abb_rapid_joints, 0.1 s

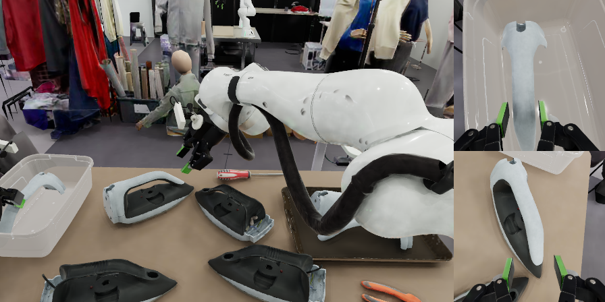R joints 33 37 -5 -75 43 126 -103, 661 75 140, 4 60 -80, 92 30 26, 60. L joints -37 -12 44 -151 -33 177 53, 538 502 84, 57 -7 -82, -13 -99 0, 45. Camera -87 -20 625, 86 -3 -51, -1 -100 4
T_ROB_R: MoveAbsJ [32.8,36.9,-4.6,-74.8,42.8,126.0,-102.7], vmax, fine, tool0;
T_ROB_R: g_MoveTo 59.7;
T_ROB_L: MoveAbsJ [-36.6,-11.6,44.5,-151.3,-33.2,177.5,53.1], vmax, fine, tool0;
T_ROB_L: g_MoveTo 44.6;

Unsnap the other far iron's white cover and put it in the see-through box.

T_ROB_R: g_MoveTo 59.3;
T_ROB_L: MoveAbsJ [-21.7,-15.0,31.5,-151.2,-21.5,172.0,42.8], vmax, fine, tool0;
T_ROB_L: g_MoveTo 44.2;
